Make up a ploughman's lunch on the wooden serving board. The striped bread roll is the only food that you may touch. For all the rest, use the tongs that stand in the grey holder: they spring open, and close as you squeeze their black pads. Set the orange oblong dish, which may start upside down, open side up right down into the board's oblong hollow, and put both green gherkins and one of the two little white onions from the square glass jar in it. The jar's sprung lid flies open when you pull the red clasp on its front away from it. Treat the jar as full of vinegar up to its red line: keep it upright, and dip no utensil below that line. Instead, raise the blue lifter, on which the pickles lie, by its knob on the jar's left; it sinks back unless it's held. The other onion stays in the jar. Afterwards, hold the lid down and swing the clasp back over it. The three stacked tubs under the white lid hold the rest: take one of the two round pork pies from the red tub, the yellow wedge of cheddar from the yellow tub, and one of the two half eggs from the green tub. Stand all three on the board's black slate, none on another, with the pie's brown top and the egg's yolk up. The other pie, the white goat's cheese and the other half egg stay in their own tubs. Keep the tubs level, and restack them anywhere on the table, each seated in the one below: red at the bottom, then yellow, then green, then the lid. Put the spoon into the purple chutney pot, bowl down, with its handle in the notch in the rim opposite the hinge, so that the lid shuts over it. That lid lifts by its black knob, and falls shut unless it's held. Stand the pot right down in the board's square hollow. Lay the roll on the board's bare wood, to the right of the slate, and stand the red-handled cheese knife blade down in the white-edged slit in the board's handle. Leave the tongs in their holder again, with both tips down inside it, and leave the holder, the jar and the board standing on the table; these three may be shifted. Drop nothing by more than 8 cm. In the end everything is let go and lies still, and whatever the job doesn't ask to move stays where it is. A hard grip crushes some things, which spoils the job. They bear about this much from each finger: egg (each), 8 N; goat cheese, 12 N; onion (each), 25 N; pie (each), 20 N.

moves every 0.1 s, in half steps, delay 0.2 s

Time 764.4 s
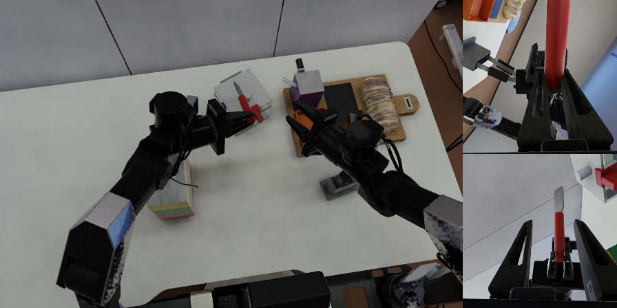C571 R530681337439527574482587453041 L511679332588525539503413548016

R479508506497502508500 L525508508497506493490
R483506505497502506500 L519506507499504496490
R483506503497500506500 L519502505499504494490
R485504504 L519498505499504494490
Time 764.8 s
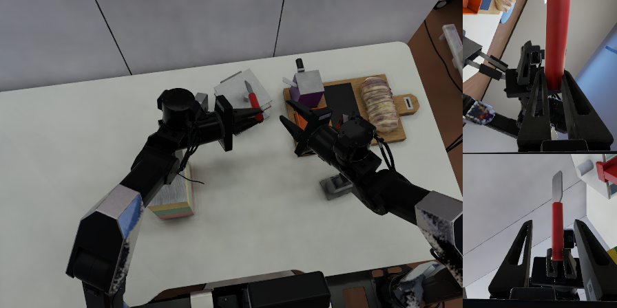C571 R527682338438526574477584451041 L515679333591521535500414550016

R485504504497502506500 L517502505499504496490
R485504504497502506500 L517504505499504496490
R487504504 L512502502
R493504503 L506500501
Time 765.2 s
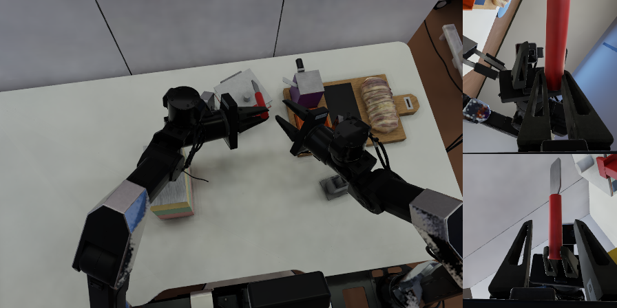C571 R525683338437525574474583450041 L518679334593518533498414552016

R496502501
hold
hold
hold
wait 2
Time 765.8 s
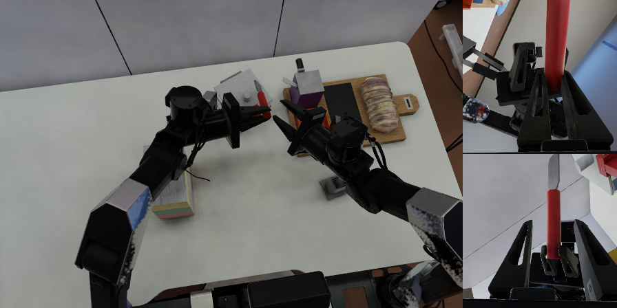C571 R524683339437525574474582450041 L519679334593518532498415552016

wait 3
R483504515
R471508526
R465516528
R477518518
R483516515
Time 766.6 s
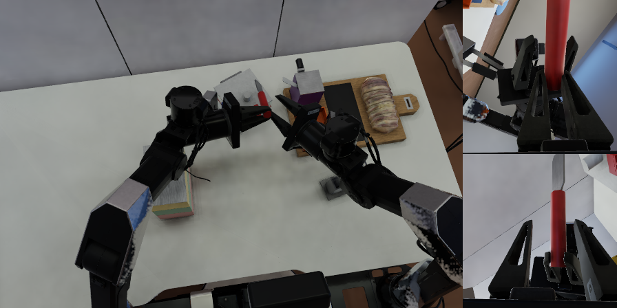C571 R521682342437523574473583451041 L519679334593517532498414552016

R485512516
R485510518
R487512514
R490512512
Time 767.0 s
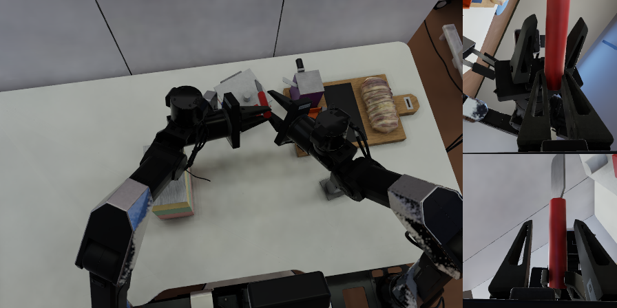C571 R517684345437524574473583451041 L519679334593517532498414552016

R490510512
R490510512
R492510511
R495508507
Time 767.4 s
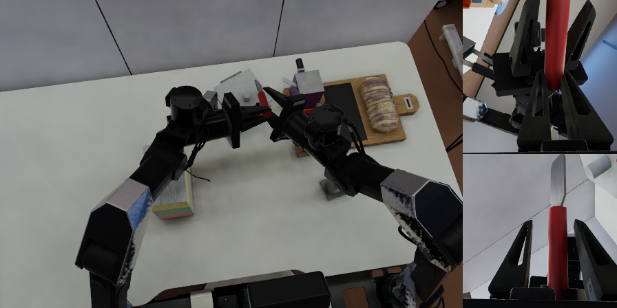C571 R515685347437524574473582450041 L519679334593517532498414552016

R497506504
R500504500498500500460
R500502500498500500460
R500500500498500500474
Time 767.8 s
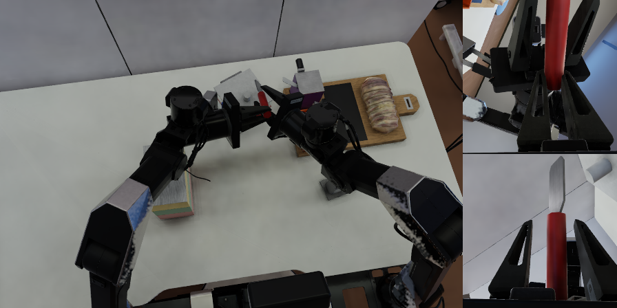C571 R514686348437524574473582450033 L519679334593517532498414552016

R502498500500500500484
R502500500500500500484
R502500500500500500484
hold
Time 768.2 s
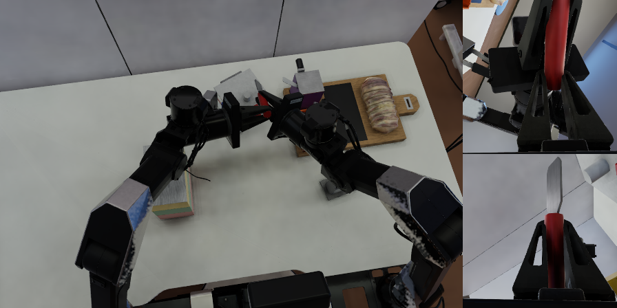C571 R514686348437525574473582449017 L519679334593517532498414551016

hold
hold
hold
L500502500500500500525
L500502500500500500525
L500500500500500500520
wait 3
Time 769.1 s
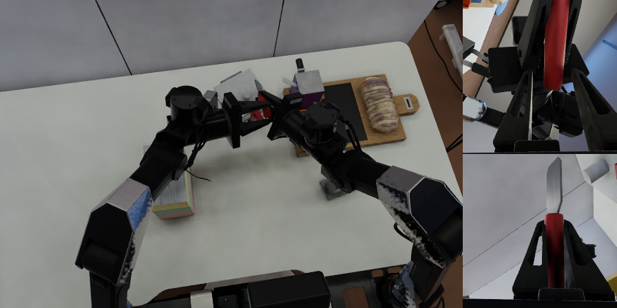C571 R514686348437525574473582449017 L519679334593517532498414551039

hold
L473496491
L445490480
L423484477
L441480488
R526486502494504501490 L452486486511502508500
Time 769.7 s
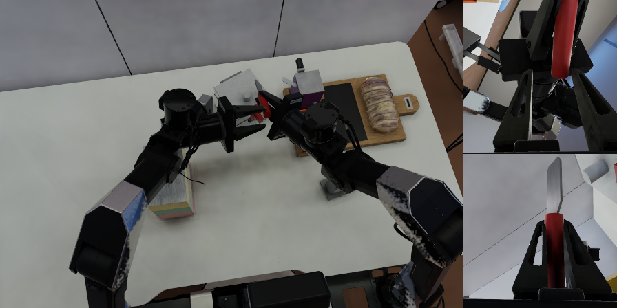C571 R514686348437525574473582449017 L515679331594518530499415553039

R552472505485508504490 L451492479519508519500
R552464507489508504490 L456494484511504516500
R559448510495510507490 L464484488516504515510
R565452509488512508490 L470488485523508520510
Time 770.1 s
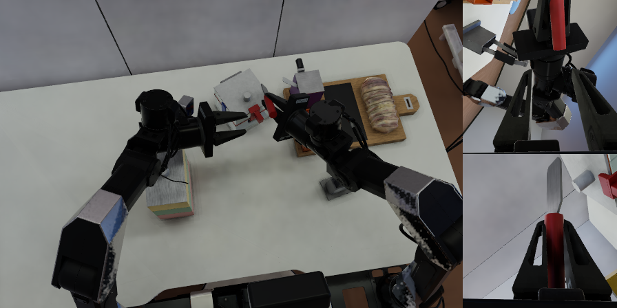C571 R519687348439532573473578443017 L505678328593523529507412546039

R555462509491510507490 L475492490514506515506
R559458510493510507490 L473490489516504515500
R570464508487512506490 L470494485521508522500
R559470508489510504490 L475492490515506517500
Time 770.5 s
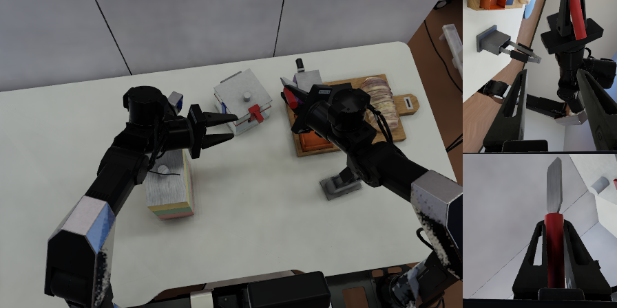C571 R529681349442535573467572439017 L501677325592530527520408535049

R563470511491512507490 L475488492515504517500
R571480510486512508490 L470494487521508522500
R561484511489510504490 L475492490515506517500
R567488512489512504490 L475490490515504517500
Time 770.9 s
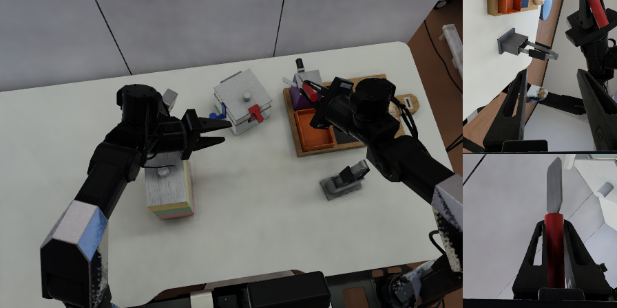C571 R539679350445542572462564434017 L497678322589539525534409522049

R573496511485514506490 L472494487521508522500
R561500511489512504490 L473492489516506515500
R563502511489512504490 L473490489516504515500
R569508510485512506490 L470494485521508522500
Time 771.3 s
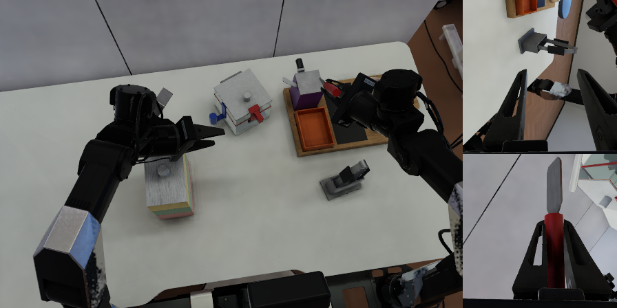C571 R551679352449548571456556430017 L492677319585547525546412509049

R561506509489512504490 L476492488517506517500
R565508511489512504490 L475490490517504517500
R569516510485512506490 L470496485521508522500
R559514510487512502490 L476494488515506517500
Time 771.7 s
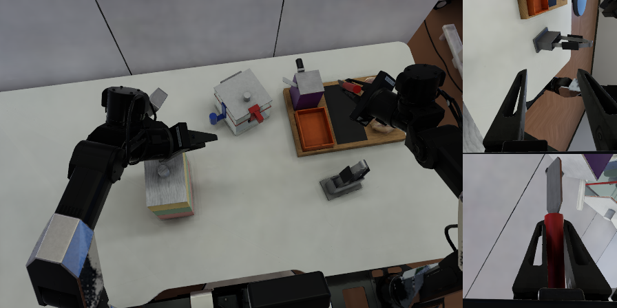C571 R561682353452553570450549428017 L488677317580554527557418496049

R563518513487512502490 L476490488515504517500
R569522512483512505490 L470494485521508522500
R559518510487510504490 L476492486515506517500
R563520513487512502490 L474492487517506517500
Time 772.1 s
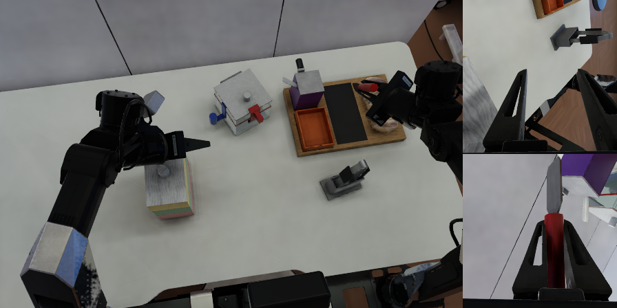C571 R571685353454558567445541427017 L484677315574561529567427483049

R569524510483512503490 L470494485521508522500
R559518510485510504490 L476494486515506517500
R563522513485512504490 L476494484515506517500
R569524512483512503490 L470498483521508522500
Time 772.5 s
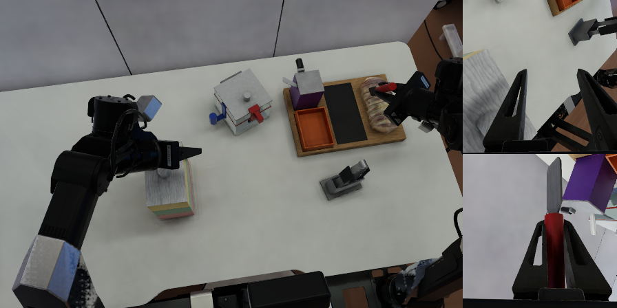C571 R582689354457564564439532427017 L480676312567566533574439471049

R559520510487510504490 L476498486515506517500
R563524511485510504490 L474494483515506517500
R569528510483512503490 L470498483519508521500
R559522510487510504490 L476498484513506517500
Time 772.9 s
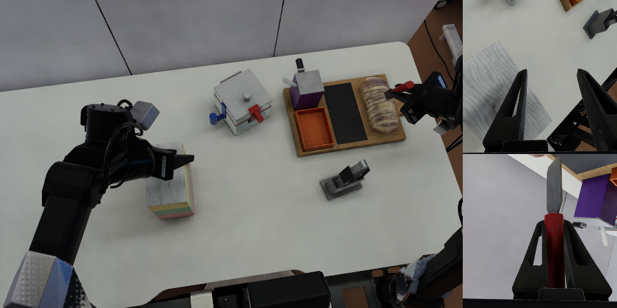C571 R592692356459569560435524428017 L476676310561570538579453460049

R561526511485510504490 L476494484517506517500
R567528510483512505490 L470498485521508522500
R559522510487510504490 L476496486515506517500
R553528509487510504490 L478494486516506515500
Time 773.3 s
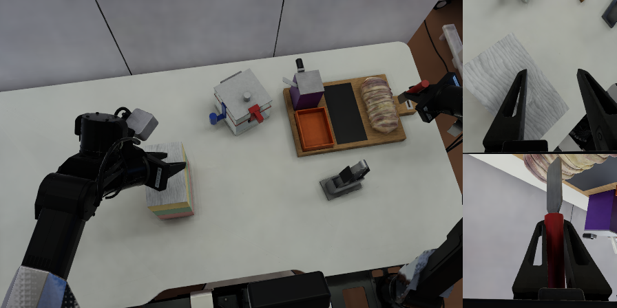C571 R602696357461574555430515430017 L471676307554573542581469451049

R545528508487508504490 L478496488515506517500
R541526509487506504490 L476496488515504517500
R533522508491506503490 L483494491512504512500
R525522506493504503490 L487502494509504510500
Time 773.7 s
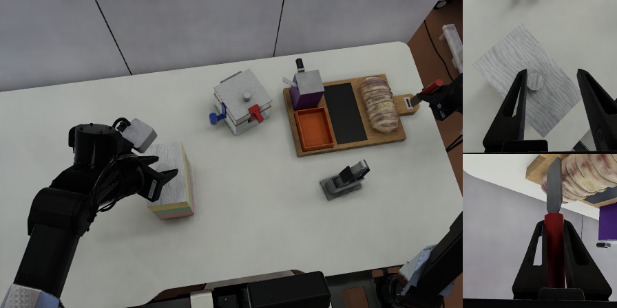C571 R611700358462577551426508433017 L468676304547574547581483444049

R520520503493504503490 L489508496509502510500
R516516503496504501490 L489510496507502507500
R513514504496502501490 L491508494507502507500
R512514502496502501490 L492506497507502507500
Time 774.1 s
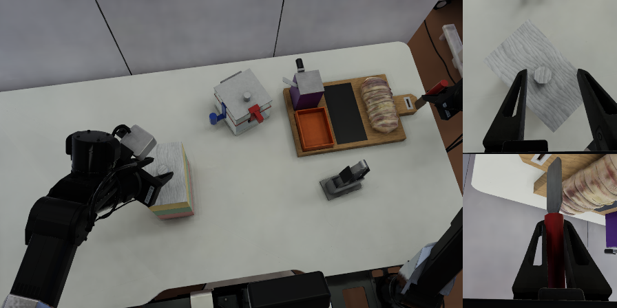C571 R616703358463579548424504435017 L466677303544575550581492442049

R514514502 L492506497507502507500
R514516502496502501490 L492506499507502507500
R510510502 L494504497505502505500
R506506501 L496500497
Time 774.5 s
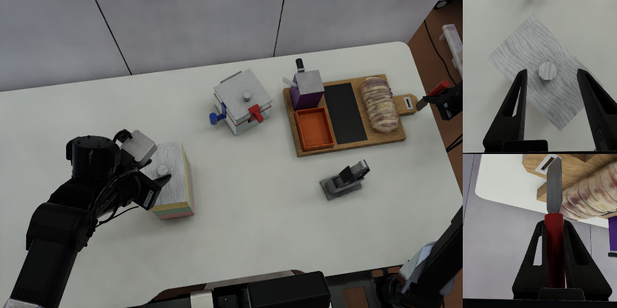C571 R617706359463580547424502436017 L464678303541574553580498440049

R504502501
hold
hold
hold
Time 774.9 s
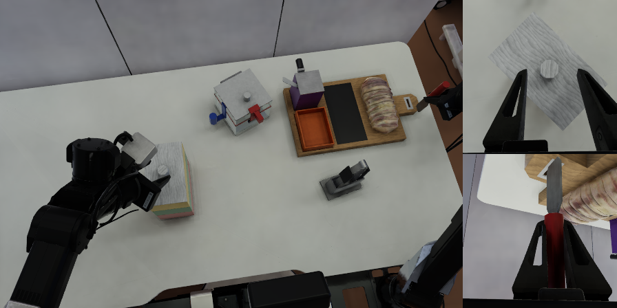C571 R618707359463580546423501436017 L464679303541574553580499440049

hold
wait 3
R497500506
R494502511498502500490
R491504515
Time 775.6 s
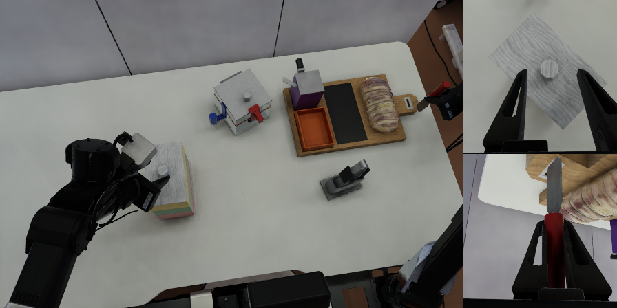C571 R619707359463580546423501436017 L464678303541574554580500440049

R489504514
R490504512
R492504513
R489504514496500499490
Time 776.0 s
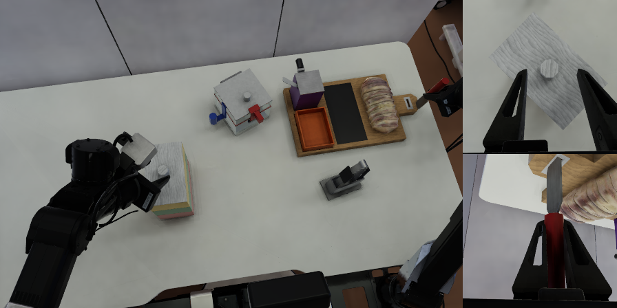C571 R618707361463580547423501437017 L464678303541574554580500440049

R489504514
R489506516
R492508513
R491510507
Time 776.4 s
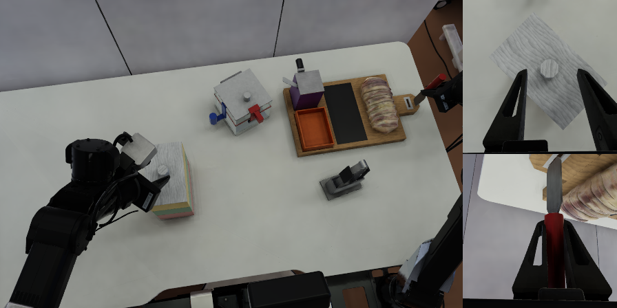C571 R617706364463581546423501437017 L464678303541574554580500440049

R489514502
R490514500
R490514498
R492512499
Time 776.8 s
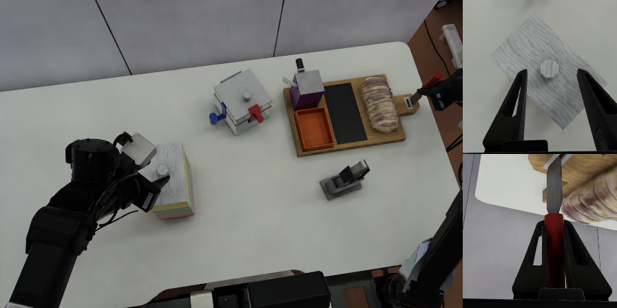C571 R616709365463581545423500437017 L464678303541574554580500440049

R494516499
R494514497
R494520499
R494526499
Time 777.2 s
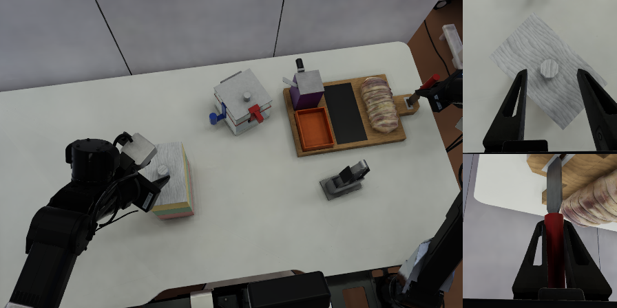C571 R615709365464581546423501437017 L464678303541574554580500440049

R496524499
R496530499494500501490
R496536499492500501490
R496536499492500501490
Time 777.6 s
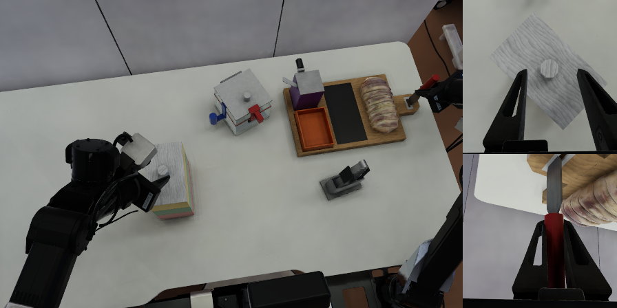C571 R615709365464580547422502437017 L464678303541574554580500440049

R500500500500500500490
R500500500
hold
R498504500
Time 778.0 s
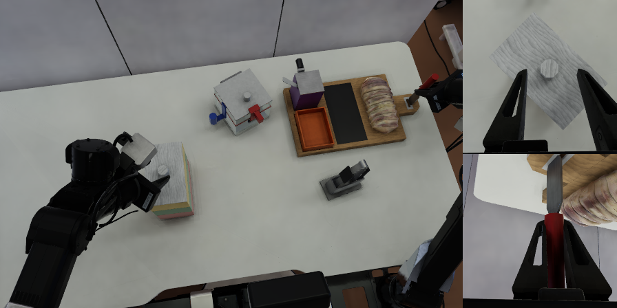C571 R615709365463580548423502437017 L464678303541574554580500440049

R500504500
R500504500
R500504500
R500504500
hold
R498498500
R496492499
R494492499
R490494496
R492494499
R492494497
R496494499
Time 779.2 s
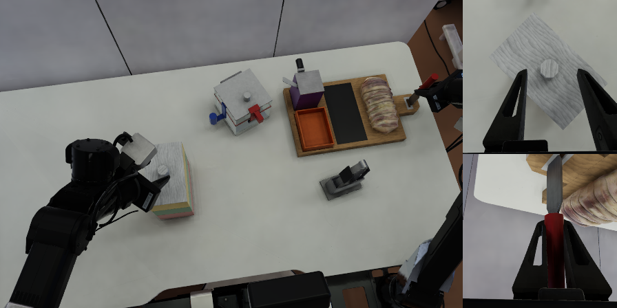C571 R615709365464580547422502437017 L464678303541574554580500440049

R496494499
R496492499
R496492497
R498494500
R498494500
R500496500
hold
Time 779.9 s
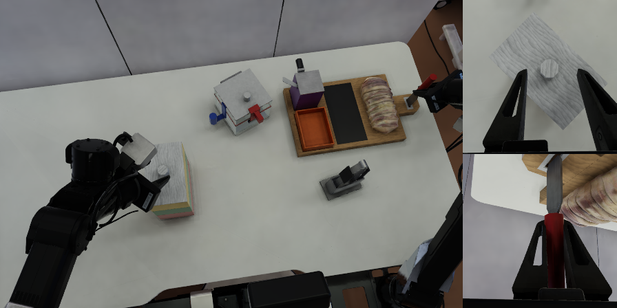C571 R614709365464580547422502437017 L464678303541574554580500440049

hold
hold
R500506500
R500512500
R500510500
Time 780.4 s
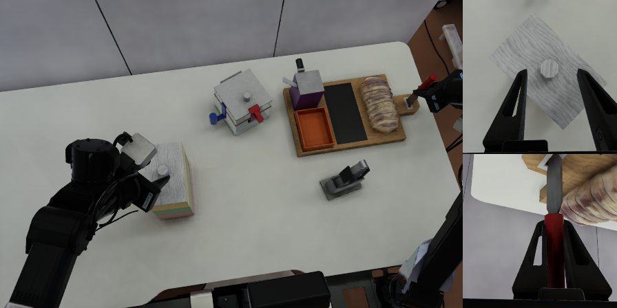C571 R614709365464580547422502437017 L464678303541574554580500440049

R500512498
R500516498
R500512498
R500512500
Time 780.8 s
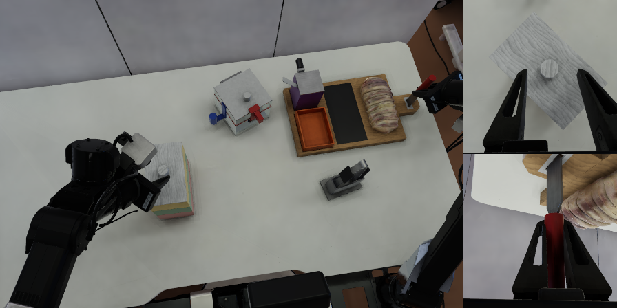C571 R614711365464580547422502437017 L464678303541574554580500440049

R500514500
R498512500
R498512500
R500514500
